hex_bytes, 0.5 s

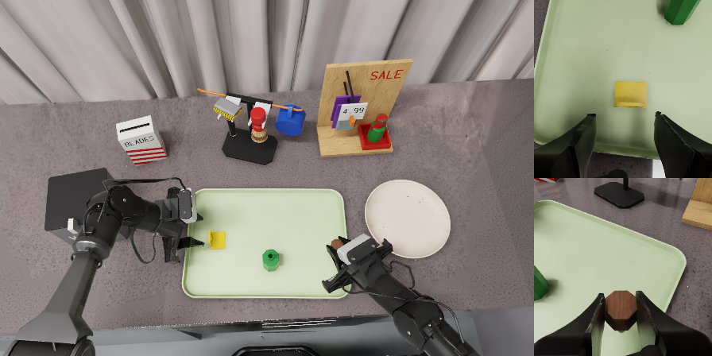R 133 767 232, -47 52 72, 84 1 54, 25. L -175 784 272, 49 87 9, 8 6 -99, 51. Camera 848, -2 89 46, 100 2 0

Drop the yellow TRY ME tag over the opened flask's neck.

800800800800800800DA47EF80E9457928047F979D
